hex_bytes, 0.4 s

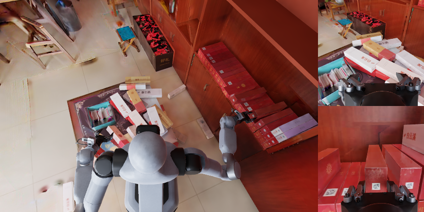R 794 1215 595, 92 24 32, 33 -1 -94, 47. L -357 1230 458, 22 58 78, 97 -2 -26, 90. Camera 1360, 2 88 48, 100 -2 0

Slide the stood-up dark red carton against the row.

80689284E7DA81F7CCA4E800800800800800800000
